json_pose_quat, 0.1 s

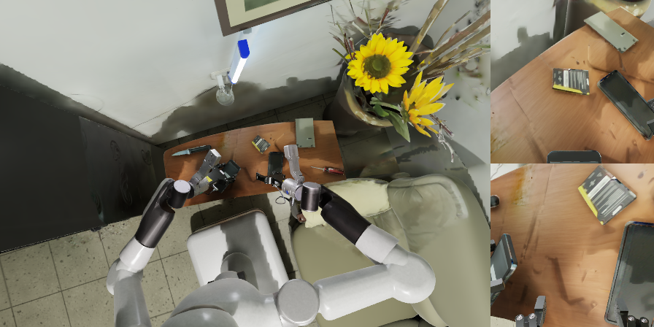R 365 -276 73, 46 37 -81, -16 -86 -49, 68. L 425 -136 65, 15 -67 -73, -85 -46 25, 59. Camera 336 -197 1308, 8 -1 -100, -31 -95 -1
{"right": {"position": [0.365, -0.276, 0.073], "rotation": [0.229, -0.941, 0.135, -0.211], "gripper": 0.068}, "left": {"position": [0.425, -0.136, 0.065], "rotation": [0.281, 0.821, -0.436, 0.239], "gripper": 0.059}}

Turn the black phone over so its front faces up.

{"right": {"position": [0.359, -0.289, 0.064], "rotation": [0.109, -0.962, 0.158, -0.194], "gripper": 0.069}, "left": {"position": [0.415, -0.146, 0.051], "rotation": [0.179, 0.807, -0.517, 0.222], "gripper": 0.047}}
